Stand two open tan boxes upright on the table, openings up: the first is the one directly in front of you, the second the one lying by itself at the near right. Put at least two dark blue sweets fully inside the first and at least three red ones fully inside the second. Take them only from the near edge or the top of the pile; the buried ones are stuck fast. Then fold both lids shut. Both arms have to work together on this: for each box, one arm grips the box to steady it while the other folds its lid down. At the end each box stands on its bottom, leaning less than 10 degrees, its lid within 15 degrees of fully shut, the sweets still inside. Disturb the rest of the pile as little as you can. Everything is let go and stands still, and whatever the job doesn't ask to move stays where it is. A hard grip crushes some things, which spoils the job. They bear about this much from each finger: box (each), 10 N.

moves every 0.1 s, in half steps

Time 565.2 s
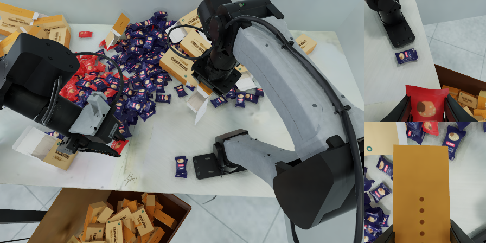C564 R516612333489597521579521442040 L470596285567571476473493404029

R419512462478482519500 L548424504505516456490
R416512457476482521500 L543454501507512467490
R415512455474482520500 L538484497506508479490
R420512457477482519500 L533510494505506487490
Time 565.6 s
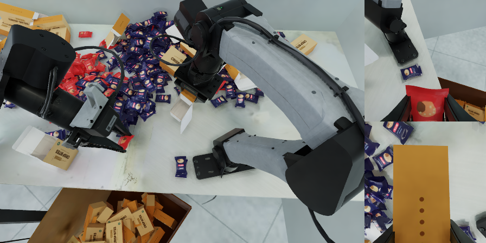C564 R503614327478597509584523451040 L473592286573564475470497405029

R419512452475482518500 L527512493504506491490
R420512448473480518500 L522506493504506491490
R429512448471482515500 L524496496504504491490
R430512444469480515500 L522496495504504491490
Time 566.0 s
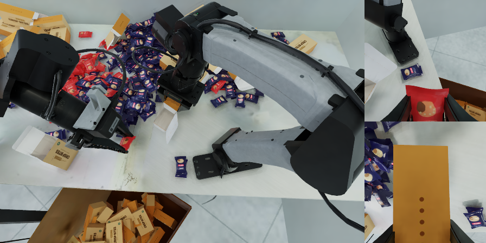C564 R492615319470595495588525459040 L474594286573564475470497405029

R429512440469478517500 L520498495504504491490
R439510447472480513500 L520498495504504491490
R438508443469478515500 L518500494503504495490
R438510436465474514500 L514498495501504496490
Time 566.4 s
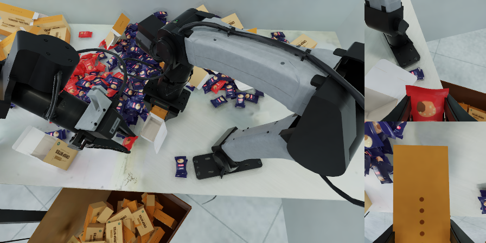C564 R482617312465591479591527468040 L475593285574562475469499405029

R450506446470478511500 L509502496
R450504446467476514500 L508502502
R449500443466472518500 L506500502
R444500438463466523500 L504498501
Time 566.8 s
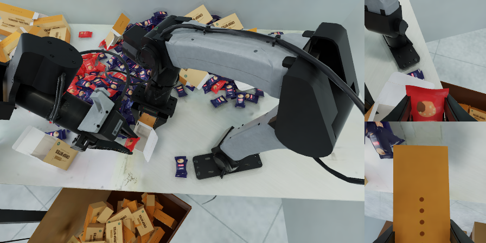C564 R474618305463585463592529475040 L476594285575562475469499405029

R448500439462466525500
R463496453470474521500
R468490457469476523500
R471488459471478523500
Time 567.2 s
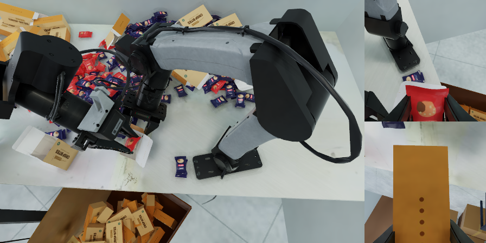C564 R468619299460575447592536482040 L477593285575561474468499405029

R473490462469478523500
R479490463471482523500
R482488466472484522500
R483486469474486522500
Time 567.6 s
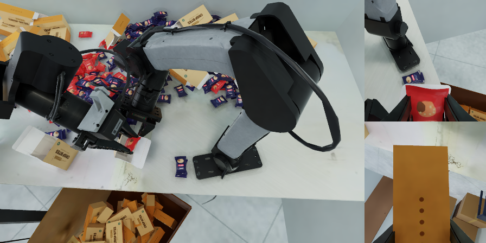C564 R465618296457565437588544486040 L477593285575561474468499405029

R487488470472486520500
R489494472470488519500
R488496474468490519500
R493496478472494513500
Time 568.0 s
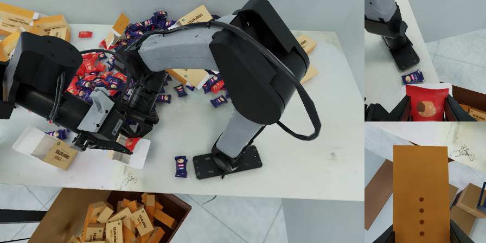C564 R462617294456555429585551486040 L476593285575561474468499405029

R499496481480496507500
R502496484482498504500
R506498485485500500500
R505500487486500498500
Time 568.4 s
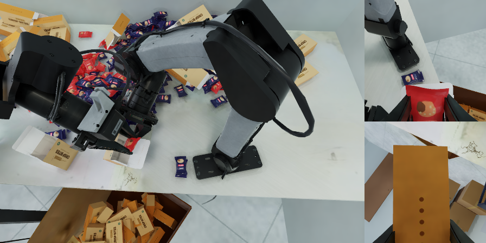C564 R461616293454551427583554486040 L476593285575562474468499405029

R507502487486500496500
R507504487489500495500
R509506490491500494500
R508502492493500494500
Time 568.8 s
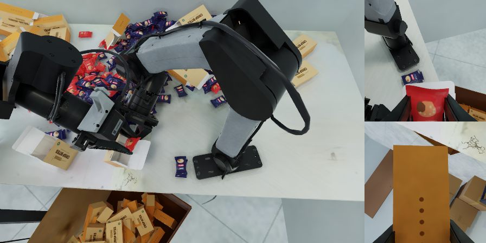C564 R462617292455548425583553484040 L476593285575562474468499405029

R505500495
hold
hold
hold
